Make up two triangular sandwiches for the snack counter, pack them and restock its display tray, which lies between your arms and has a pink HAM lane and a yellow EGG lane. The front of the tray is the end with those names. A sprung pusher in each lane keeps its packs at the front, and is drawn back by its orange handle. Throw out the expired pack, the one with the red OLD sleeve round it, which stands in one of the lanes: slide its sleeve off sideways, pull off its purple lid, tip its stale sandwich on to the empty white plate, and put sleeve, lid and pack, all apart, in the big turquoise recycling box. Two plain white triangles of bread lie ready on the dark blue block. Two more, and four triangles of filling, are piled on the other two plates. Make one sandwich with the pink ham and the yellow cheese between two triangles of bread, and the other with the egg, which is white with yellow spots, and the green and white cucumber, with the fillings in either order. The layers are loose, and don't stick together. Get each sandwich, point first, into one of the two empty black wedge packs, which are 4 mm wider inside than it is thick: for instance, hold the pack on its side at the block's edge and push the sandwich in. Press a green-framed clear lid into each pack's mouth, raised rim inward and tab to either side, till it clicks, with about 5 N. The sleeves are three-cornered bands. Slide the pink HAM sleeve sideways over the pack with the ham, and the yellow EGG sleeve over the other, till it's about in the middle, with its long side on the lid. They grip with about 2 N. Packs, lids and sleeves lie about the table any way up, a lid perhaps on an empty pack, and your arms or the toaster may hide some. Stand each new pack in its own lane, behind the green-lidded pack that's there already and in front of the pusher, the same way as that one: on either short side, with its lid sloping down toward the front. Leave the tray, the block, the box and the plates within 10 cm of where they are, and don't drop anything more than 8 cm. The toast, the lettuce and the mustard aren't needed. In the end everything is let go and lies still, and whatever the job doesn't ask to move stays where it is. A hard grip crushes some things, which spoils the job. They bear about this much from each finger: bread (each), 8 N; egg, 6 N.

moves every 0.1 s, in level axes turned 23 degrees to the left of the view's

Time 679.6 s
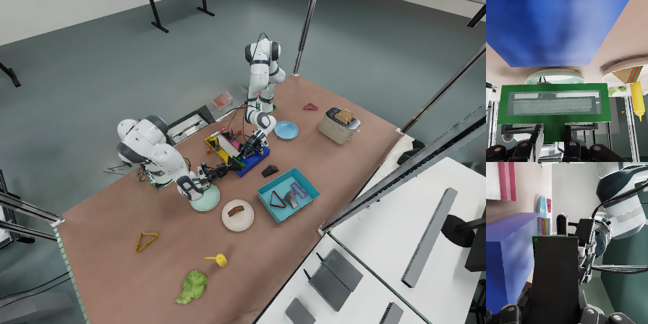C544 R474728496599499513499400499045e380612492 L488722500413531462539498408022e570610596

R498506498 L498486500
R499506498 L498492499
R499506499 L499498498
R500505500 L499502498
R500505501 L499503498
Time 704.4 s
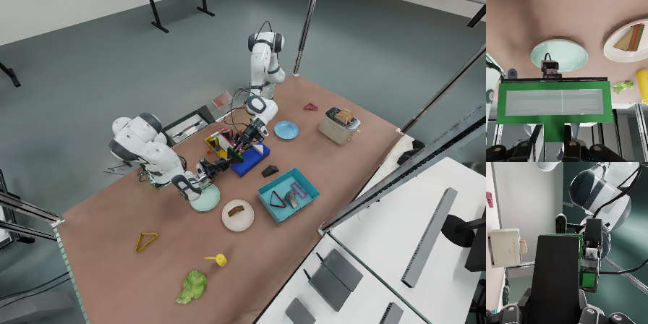C544 R475702493595470509471405489045e375608494 L480690494416547471534501406022e578603604

R502499502 L503500500499501504490
R502499503 L503500501499501504490
R502499503 L503501501499502503490
R502498503 L503501501499502502490
R502498503 L503502502
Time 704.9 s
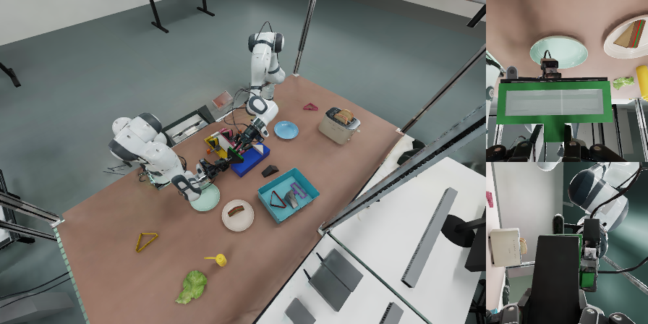C544 R475702492595470509471405489045e375608494 L480690494415544470533501406022e579603604

R502498503 L503503502
R502498503 L503505502
R502498503 L503506502
R502498503 L504507502
R502498503 L504507502
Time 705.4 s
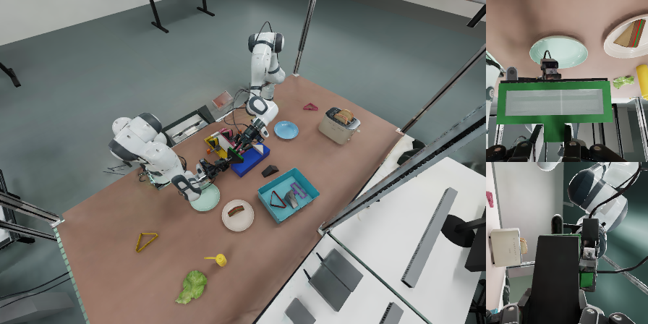C544 R475702492595470509471405489045e375608494 L480690494415543470533500406022e578603603

R502498503 L504507502
R502498503 L503506502
R502498503 L503505503
R502497503 L503505503
R502497503 L503505503
R502497503 L503504503
R502497503 L503504503
R502497503 L503504503
R502497503 L503504503
R502497503 L503504503
R502497503 L503504503
R502497503 L503504503
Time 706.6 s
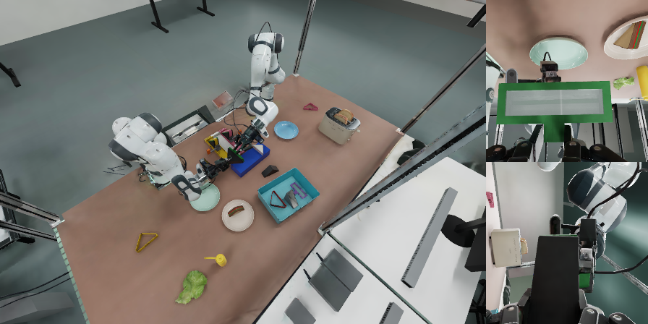C544 R475702493595470509471405489045e375608494 L480691494415543470533500406022e578603603

R502497502 L503502503
R502497502 L503502503
R502497502 L503502503
R502497502 L503502503
R502497502 L503502503
R502497502 L503502503
R502497502 L503502503
R502497502 L503502503
R502497502 L503502503
R502497502 L503502503
R502497502 L502502503
R502497502 L502502503
R502497502 L501502503502502500490
R502497502 L500503503502503499490
R502497502 L499502503503503498490
R502497502 L497502503503503497490
R502497502 L496502503503503495490
R502497502 L495502503504503494490
R501498501 L494502502504502494490
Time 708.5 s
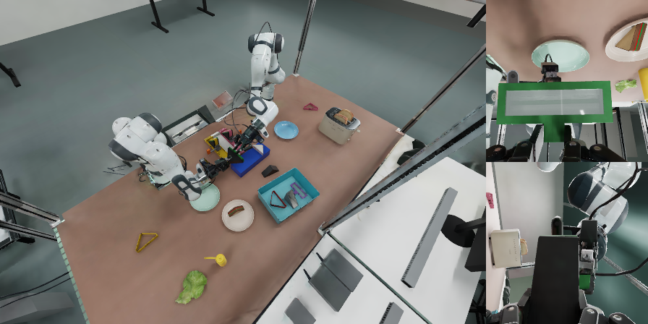C544 R475702493595470509471405489045e375608494 L480691494415546472532501405022e578603603

R501498501 L494503502504502493490
L493502502504501493490
L493502502504501493490
L493502502504501493490
L493501502505501494490
